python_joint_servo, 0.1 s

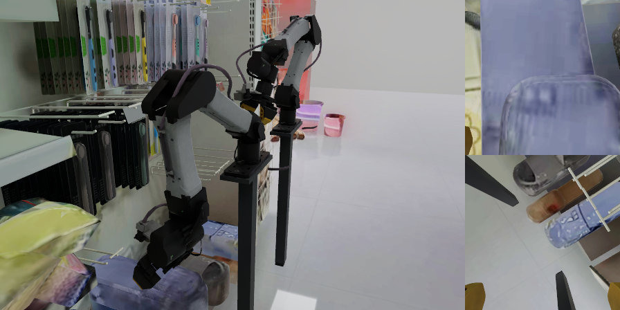R joints 75 56 31 -41 5 16, 70 -23 569, 18 37 -91, 85 -53 -5, 78. L joints 80 150 51 12 40 84, 153 485 298, 64 -8 -76, -10 -99 2, 93. Camera -298 1091 848, 35 -88 -33, -93 -37 0
right.servo_j([1.305, 0.980, 0.537, -0.712, 0.085, 0.284])
right.gripper.move(0.078)
left.servo_j([1.396, 2.623, 0.890, 0.202, 0.705, 1.467])
left.gripper.move(0.093)

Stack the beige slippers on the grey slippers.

right.servo_j([1.303, 1.181, 0.508, -0.556, 0.031, 0.268])
right.gripper.move(0.077)
left.servo_j([1.398, 2.486, 0.818, 0.130, 0.681, 1.471])
left.gripper.move(0.094)
